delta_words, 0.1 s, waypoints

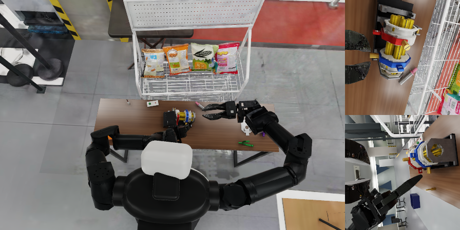R 165 1058 405, -97 25 -1, -2 -10 -99, 28. L 66 1198 373, 30 82 49, 94 -35 1, 20. Camera 1327, -1 94 35, 100 1 0

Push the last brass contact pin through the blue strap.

R left 5 down 4 near 4 tipnear 2 cw 1 tipleft 2 open 2 L left 9 up 10 near 4 ccw 1 tipleft 1 open 1
